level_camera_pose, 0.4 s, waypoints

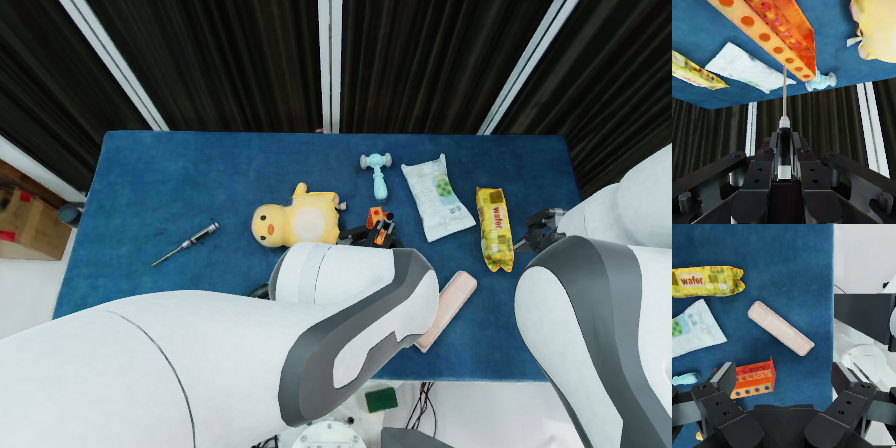R 271 516 136, 0 100 3, -8 3 -100, 85. L 96 629 255, 36 50 79, -91 0 42, 11. Camera 834, 2 92 39, 100 -2 0
R568629284500600503492503400085 L524657314536550579409500542011

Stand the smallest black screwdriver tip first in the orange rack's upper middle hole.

L526659313536550579409500542000
